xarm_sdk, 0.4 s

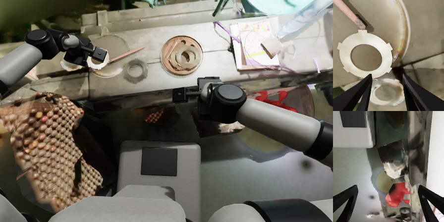R 297 -184 137, -1 1 -100, 100 -1 -1, 89. L 496 269 55, 1 1 -100, -97 26 -1, 45. Camera 145 -76 744, 20 3 -98, 1 -100 -3
right.set_servo_cartesian([296.6, -184.1, 137.3, -179.4, -0.4, 89.4])
right.set_gripper_position(842)
left.set_servo_cartesian([495.6, 269.4, 55.4, -179.7, 0.6, -105.1])
left.set_gripper_position(426)

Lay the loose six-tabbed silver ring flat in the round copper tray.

left.set_servo_cartesian([496.7, 266.4, 54.8, -179.6, 0.3, -105.5])
left.set_gripper_position(434)
